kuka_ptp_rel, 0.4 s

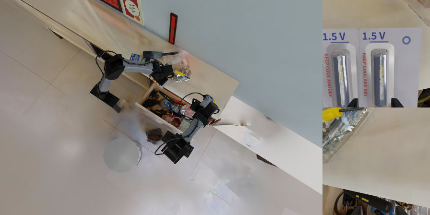R joints -10 67 31 -17 -38 3, 289 -255 552, 58 53 -62, 19 -83 -53, 22. L joints -45 118 85 -48 -7 -32, 312 27 481, 20 -2 -98, -22 -98 -2, 23. Camera -124 -261 1690, 21 14 -97, 55 -83 0

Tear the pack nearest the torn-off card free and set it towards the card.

R: PTP_REL {A1 49.14, A2 5.95, A3 1.33, A4 7.12, A5 47.20, A6 24.67}
R: GRIP(23.0)
L: PTP_REL {A1 0.84, A2 3.69, A3 11.97, A4 -15.33, A5 0.27, A6 0.22}
L: GRIP(23.4)
